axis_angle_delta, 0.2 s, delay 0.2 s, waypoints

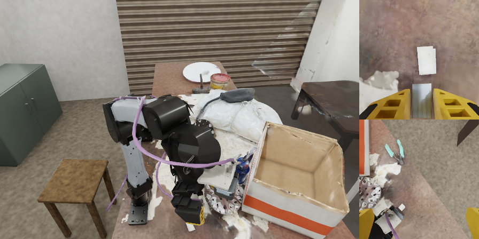R 215 -451 331, 43 -24 -87, -50 -87 0, 93. L 191 -302 38, 9 -37 -92, -97 -24 0, 20. Camera 130 -753 798, 4 81 -59, 100 -5 0

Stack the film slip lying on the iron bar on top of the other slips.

right position: 0.0 0.0 0.0; rotation: -0.77 0.48 0.42 0.5; gripper: 9.3
left position: -0.1 -0.6 0.7; rotation: -0.85 -0.33 0.42 1.0; gripper: 1.6
